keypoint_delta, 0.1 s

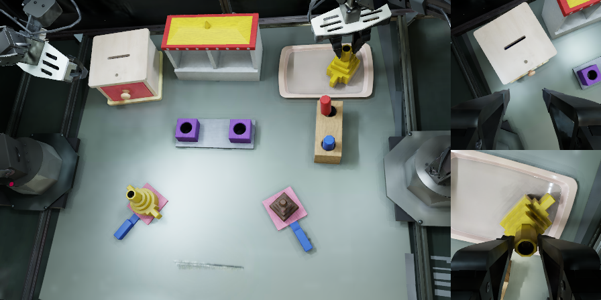R 133 760 501, 1 100 -1, 99 -1 15, 24. L -438 623 438, 21 90 37, 87 0 -49, 40. Camera 854, -17 92 35, 98 18 0

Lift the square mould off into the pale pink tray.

R500507500511500503487500499 L500500500504500498497500502
